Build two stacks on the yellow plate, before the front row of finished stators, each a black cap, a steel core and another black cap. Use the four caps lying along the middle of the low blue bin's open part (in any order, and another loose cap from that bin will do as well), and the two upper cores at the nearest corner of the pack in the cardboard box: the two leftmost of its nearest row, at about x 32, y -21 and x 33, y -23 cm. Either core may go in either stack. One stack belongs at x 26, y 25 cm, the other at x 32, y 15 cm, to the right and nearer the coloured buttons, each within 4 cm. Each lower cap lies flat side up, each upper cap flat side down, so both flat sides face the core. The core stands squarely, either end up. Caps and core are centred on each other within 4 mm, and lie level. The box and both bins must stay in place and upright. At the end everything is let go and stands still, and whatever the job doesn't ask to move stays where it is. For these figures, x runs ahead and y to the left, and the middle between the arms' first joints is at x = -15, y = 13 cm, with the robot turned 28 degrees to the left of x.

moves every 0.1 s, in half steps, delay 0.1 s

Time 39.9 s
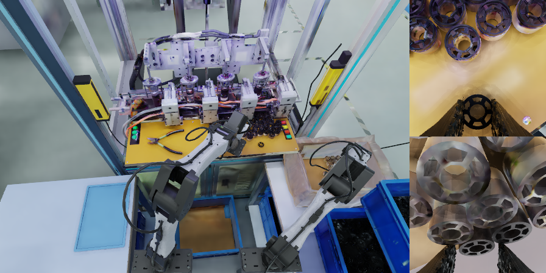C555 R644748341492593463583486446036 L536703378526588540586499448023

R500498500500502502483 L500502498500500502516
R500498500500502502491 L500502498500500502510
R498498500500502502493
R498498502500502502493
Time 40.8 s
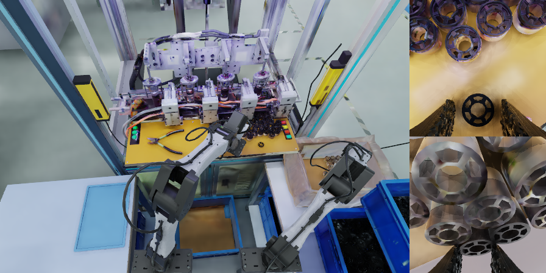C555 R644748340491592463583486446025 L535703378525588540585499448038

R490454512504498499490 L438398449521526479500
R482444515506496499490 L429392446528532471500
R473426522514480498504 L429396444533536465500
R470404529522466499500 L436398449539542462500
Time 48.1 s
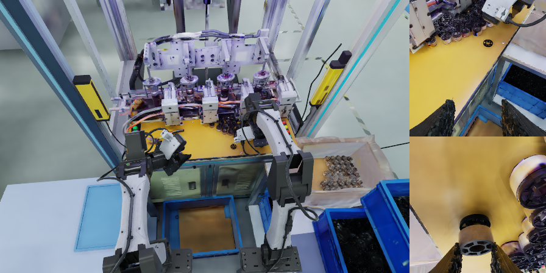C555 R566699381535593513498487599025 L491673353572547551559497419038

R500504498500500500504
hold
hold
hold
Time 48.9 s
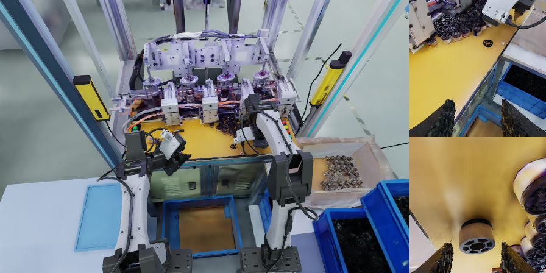C555 R566700381535593513498487599040 L491673353572547551559497419039

R500470500
R500458500
R501444494506500499500
R502438486510500498500
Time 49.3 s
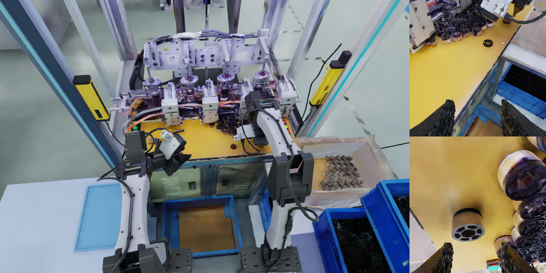C555 R566696382534593516498484599040 L491673353572547551559497419039

R510434470514500498500
R518426461516500498500
R539442448514508500500
R556460445510516502500
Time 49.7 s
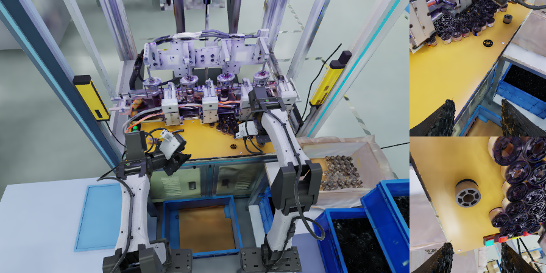C555 R566686379533591525498474597040 L491673353572547551559497419039

R586494442505534509500
R603514446505546517500
R616538454504564528500
R622550463507576533500
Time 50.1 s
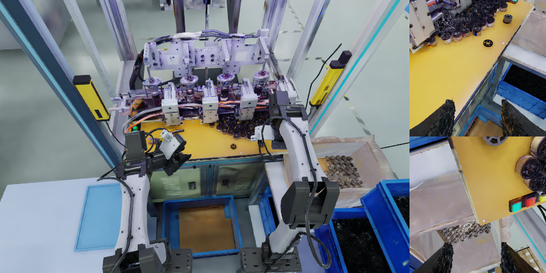C555 R578682370535591522512472595040 L491673353572547551559497419039

R625556469509584535500
R625564469509586535500
R623576469507586535500
R624584467508588537500
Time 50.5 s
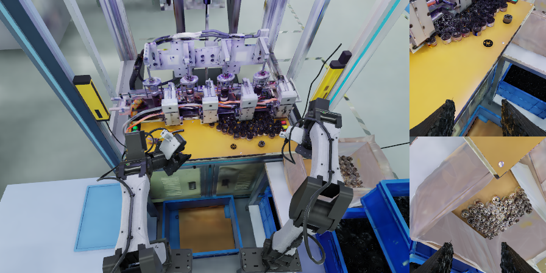C555 R605688361528595511560473575040 L491673353572547551559497419039

R622590467505590534500
R619590472504594528500
R608598481499596518500
R599608485494596513500
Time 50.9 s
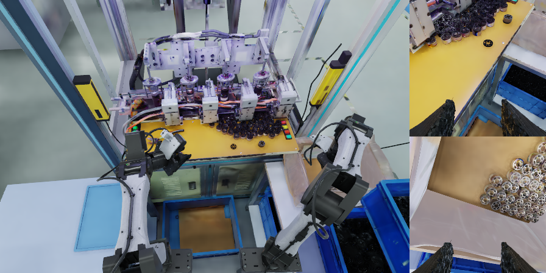C555 R627701352517599499591485537040 L491673353572547551559497419039

R583622485487598510500
R575630485479598507500
R561626478474598504500
R548618468468598503500
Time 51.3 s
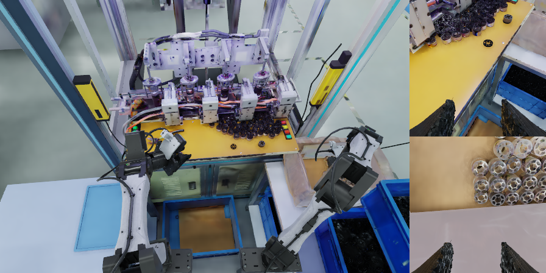C555 R641719351509599488599490492040 L491673353572547551559497419039

R530604455463590508500
R520594448461580510500
R505564451467556509500
R489538453473534510500
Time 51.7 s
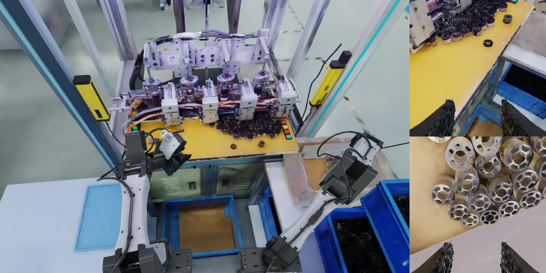C555 R650735349500597477588489453040 L491673353572547551559497419039

R480516461477518510500
R485510470483508509500
R488514472483504509500
R488516472483502509500
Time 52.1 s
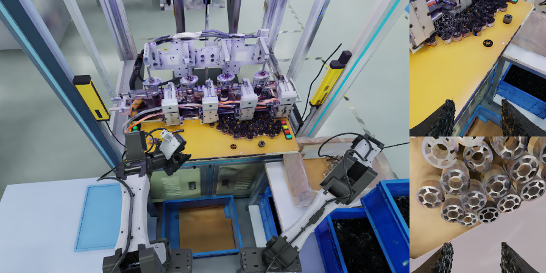C555 R649736347496596473583488445040 L491673353572547551559497419039

R490516475485502508500
R491514481489502506500
R496506486494500503500
R499500494
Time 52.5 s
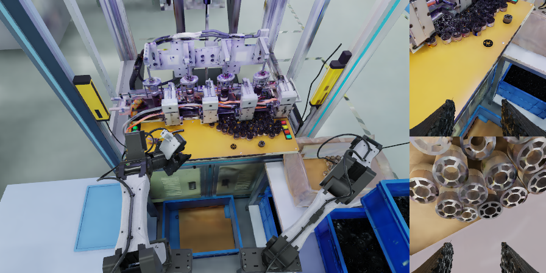C555 R648738344493594467582487445040 L491673353572547551559497419039

hold
hold
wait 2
R503512493494498503494
R509524491491498505494
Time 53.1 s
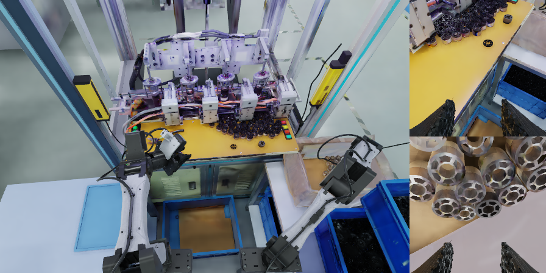C555 R648739343493594466582487445039 L491673353572547551559497419039

R514534488493498505500
R516542485494498503500
R512536486
R513532492
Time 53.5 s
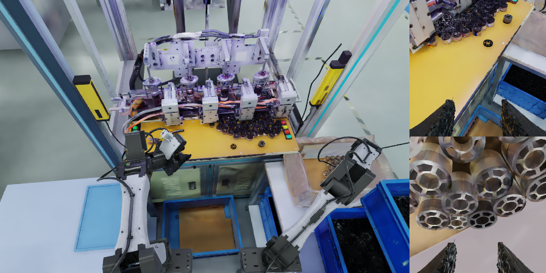C555 R650743341491592463582486445035 L491673353572547551559497419039

R510534498
R506538501
R507536503
R507532505
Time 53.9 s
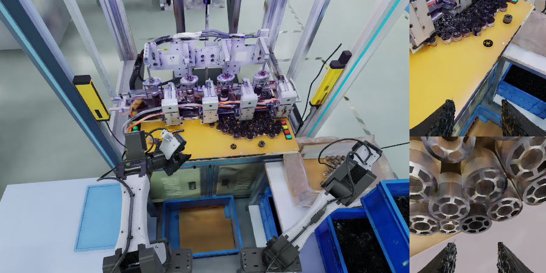C555 R650744340490592462582486445035 L491673353572547551559497419039

R507526507
R507524505
R507522505
R507522505
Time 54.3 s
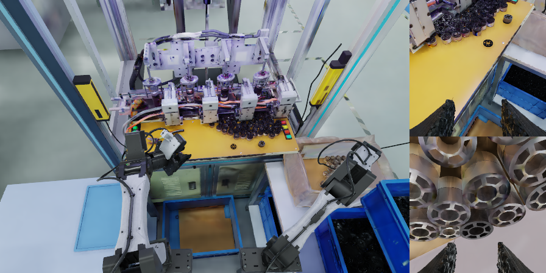C555 R650746340490592462582486445035 L491673353572547551559497419039

R505518505
R505512503
R502504502
hold
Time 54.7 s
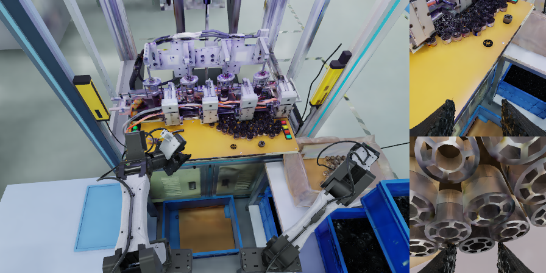C555 R651748341491592463583486446035 L491673353572547551559497419039

hold
hold
hold
hold
R500498500500502500483
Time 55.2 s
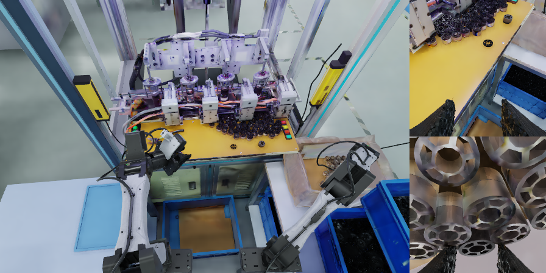C555 R651749341491592463583486446035 L491673353572547551559497419039

R500498500500502500483
R500498500500502500492
R500498500500502500493
R500498500500502500493
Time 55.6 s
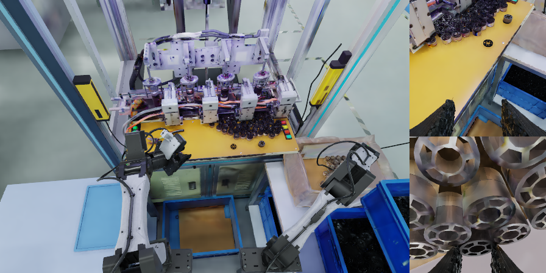C555 R651748341491592463583486446025 L491673353572547551559497419039

R500498500500502500493
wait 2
R501484504
R499470506
R494454511504498499490
R484446513506496501490
R474430518512482500504
R470408527518468499500
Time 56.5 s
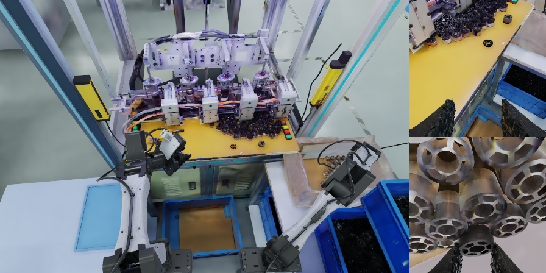C555 R651747341491592463583486446025 L491673353572547551559497419039

R470380543532442497500
R473364563542420496490
R460354571548400495490
R451352574552388496504
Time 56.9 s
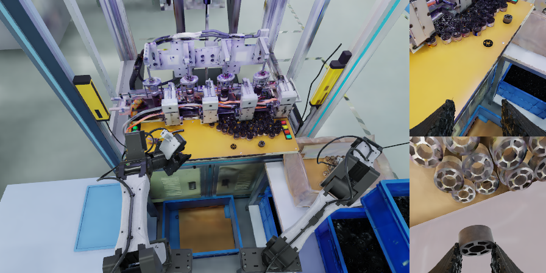C555 R646733341498595468594491467025 L491673353572547551559497419039

R430352571548384495500
R420352571543384493500
R400368574535388489490
R386384576526392486490
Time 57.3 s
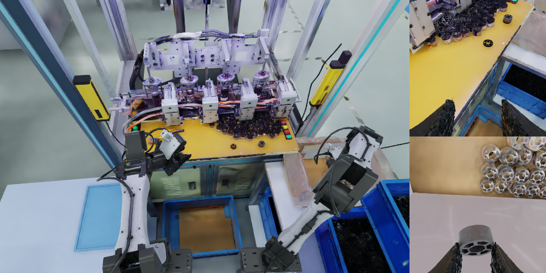C555 R635712348511599487598492517025 L491673353572547551559497419039

R364412579516394483504
R355428583509396480500
R350438580505400477500
R353438573504402473490
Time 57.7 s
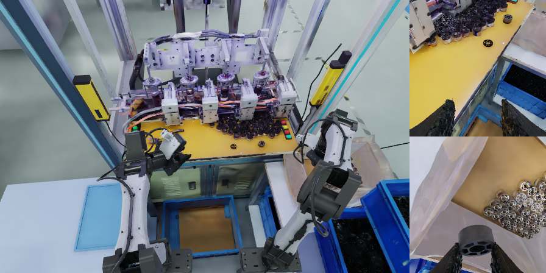C555 R612700358519598499575486564025 L491673353572547551559497419039

R356436565506404471490
R355434557506406471504
R354436553508408472500
R352438551508412474500
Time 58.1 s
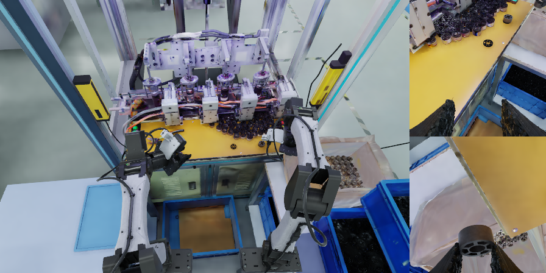C555 R586695368527596508533483593025 L491673353572547551559497419039

R356446548511420478490
R358452550513428482490
R369474542508444489504
R379494541503456491500
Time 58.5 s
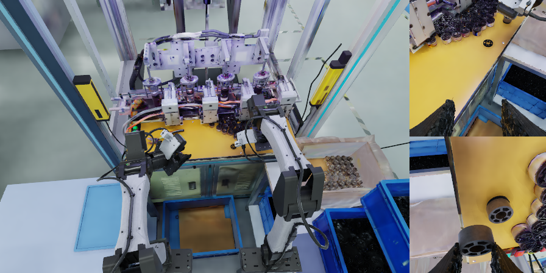C555 R561691374530593520491482598025 L491673353572547551559497419039

R396512534499470494500
R409518524495478495490
R427510513495486497490
R439502509498494498504
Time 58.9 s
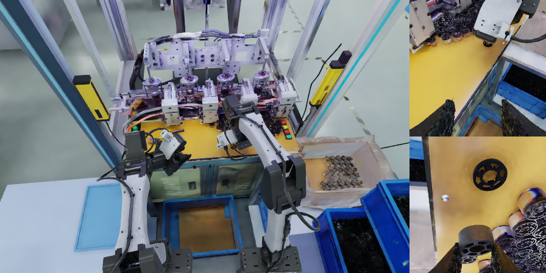C555 R544695378529593522474486595025 L491673353572547551559497419039

R456496505502496498500
R464494501
R476490500504498499490
R480488501
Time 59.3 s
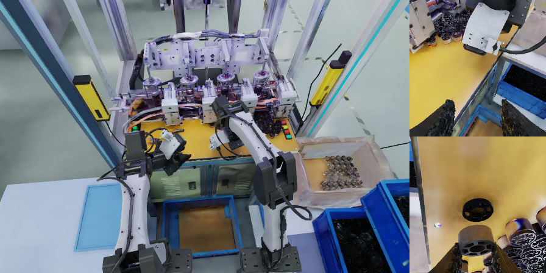C555 R539697379530593520471488595025 L491673353572547551559497419039

R484486502504498501504
R486486504
R484486504
R484488504504498501490
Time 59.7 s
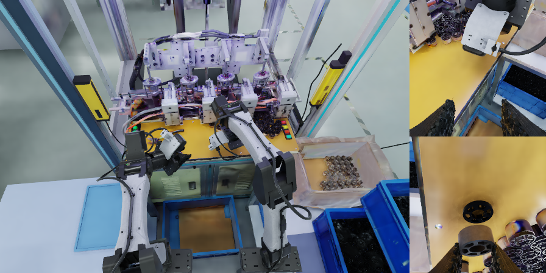C555 R538697379530593520472488595025 L491673353572547551559497419039

R486490502
R492494501502498500504
hold
hold
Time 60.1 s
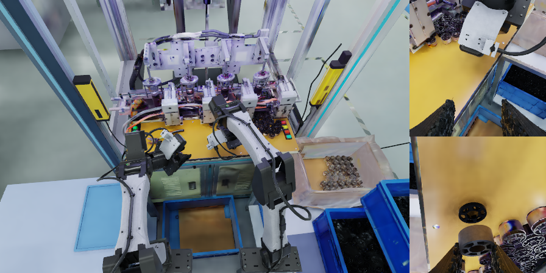C555 R536696379529593522471487595025 L491673353572547551559497419039

R500500500502500500490
R500502500502500500504
hold
R500508500
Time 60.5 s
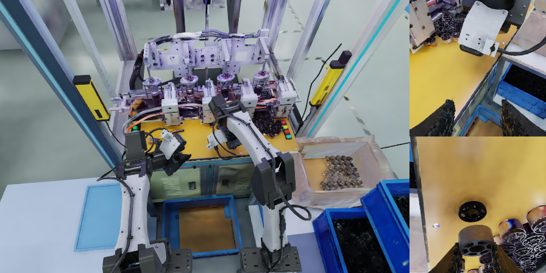C555 R537696379530593522471487595025 L491673353572547551559497419039

R500512500500500502490
R500516500
R500522500500500502504
R498522500
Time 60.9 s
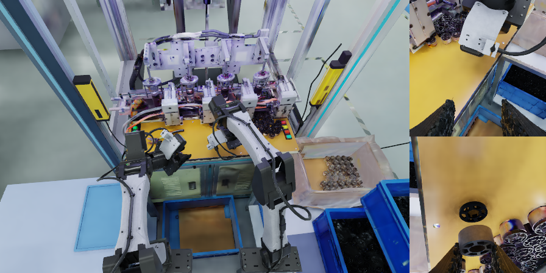C555 R537696379530593522471487595025 L491673353572547551559497419039

R496520503
R497516507505500503490
R497514507
R497512505505500503504
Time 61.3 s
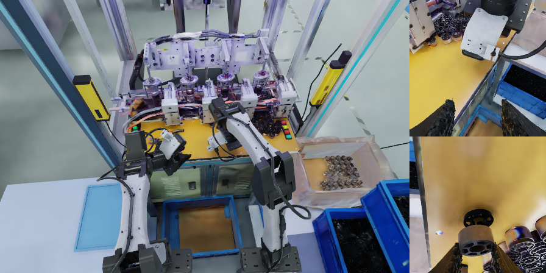C555 R537698378531593520471489595025 L491673353572547551559497419039

R497510505
R497510505
R497510505
R497508505
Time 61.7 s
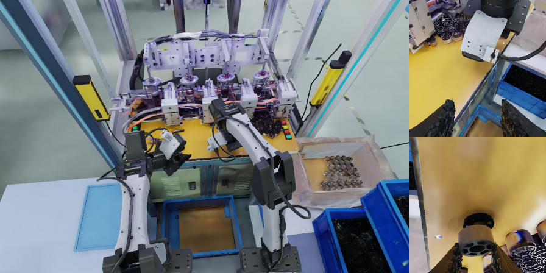C555 R537699378531593521471489595025 L491673353572547551559497419039

R497508505504500501490
R497506505505500503504
R497506505
R498502502
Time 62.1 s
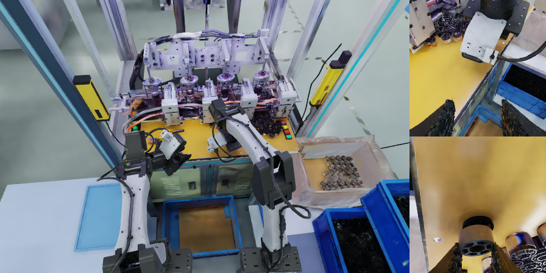C555 R537700379531593521471488595025 L491673353572547551559497419039

R496496503504500501490
R498496500
R498496500502500502504
R498496498
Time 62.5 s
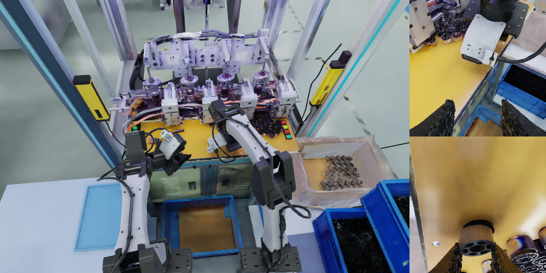C555 R537701379531593521471488595025 L491673353572547551559497419039

R498496498
R498496498
R498496498500500502490
R498496498500500502504
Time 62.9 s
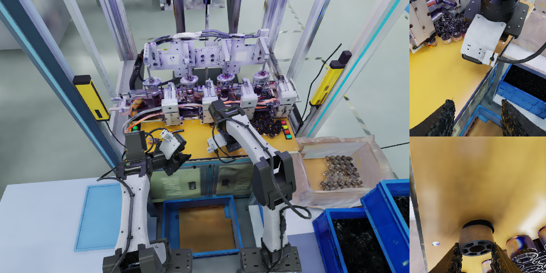C555 R537701379531593522471487595025 L491673353572547551559497419039

hold
hold
R500496500500500502490
hold
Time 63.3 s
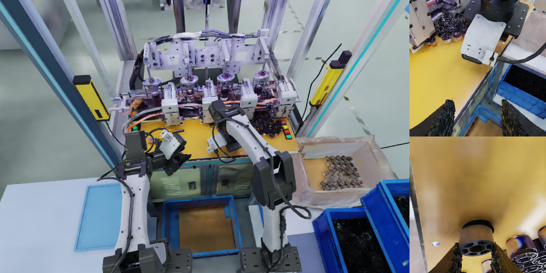C555 R537701379531593522471487595025 L491673353572547551559497419039

R498496500500500502504
hold
hold
R500498500500500500516
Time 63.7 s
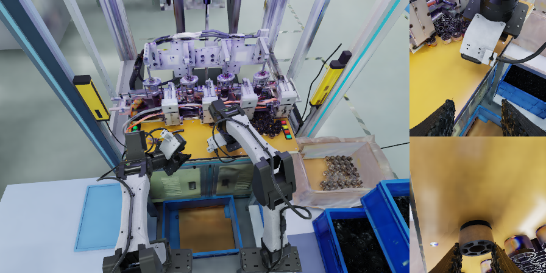C555 R537701379530593522471487595025 L491673353572547551559497419039

R500498500500500500516
R500492500500500500510
R500486500
R500474500
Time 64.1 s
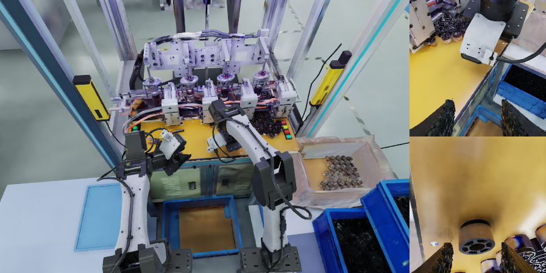C555 R537700379530593522471487595040 L491673353572547551559497419039

R500460500
R503444495506500501500
R508438487510500502500
R520434475512500502500
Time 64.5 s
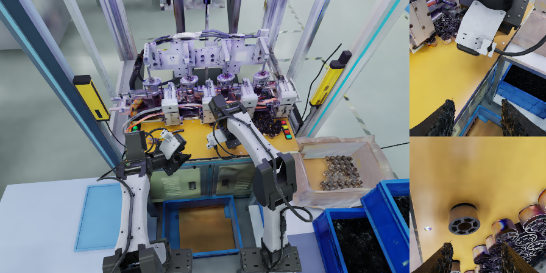C555 R536694380528592527471482594040 L491673353572547551559497419039

R531432467516500502500
R559450452515512504500
R582468451513526506500
R612488452516552514500
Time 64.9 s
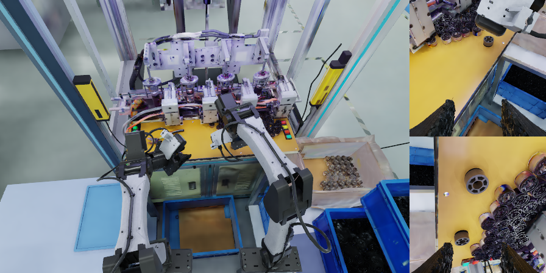C555 R540683373525590535474472592040 L491673353572547551559497419039

R631500458522574523500
R643516454527594530500
R642522452531606534500
R637526447536610535500
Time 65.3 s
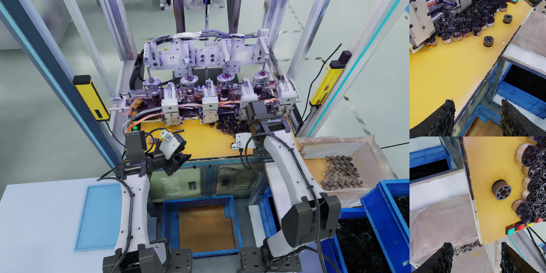C555 R563681363530590532513463592040 L491673353572547551559497419039

R635526441537612533500
R629526434539610532500
R627526428541610530500
R619528419544610526500
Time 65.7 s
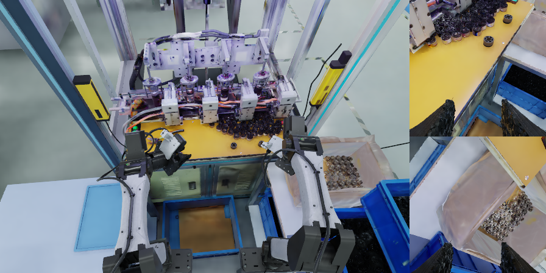C555 R587685349534590528566456561040 L491673353572547551559497419039

R616528413546610523500
R609528408548608521500
R607526405551608518500
R600528400553608514500
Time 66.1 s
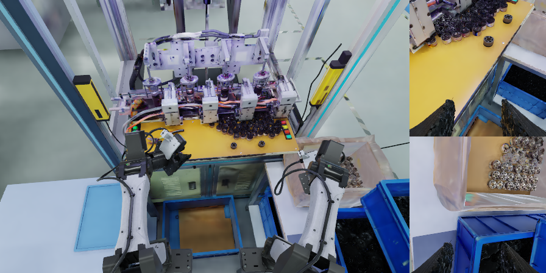C555 R606689330540589523591459502040 L491673353572547551559497419039

R597528394554610510500
R592528389557612505500
R589528383559612501500
R583528380558612495500
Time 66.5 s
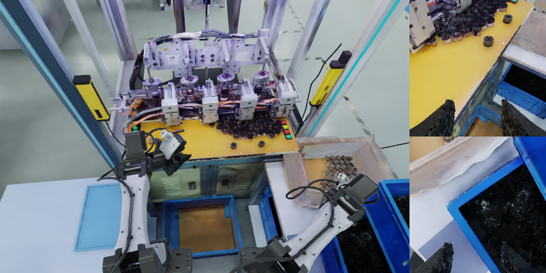C555 R620695306547587516574471439040 L491673353572547551559497419039

R579526379557610491500
R574534391550596486500
R572540402544584483500
R569554435532558483500
